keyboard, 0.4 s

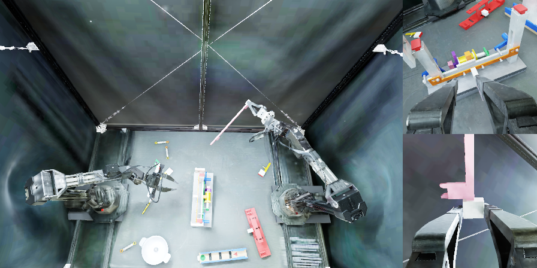R 237 854 581, -71 9 69, -46 -80 -38, 23. L -92 1051 262, 91 38 -18, -29 25 -93, 20. Camera 1244, 2 89 45, 100 -2 0

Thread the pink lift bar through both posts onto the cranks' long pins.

R> a29 f46 s15 k9 q13 l1 x23 L> x1
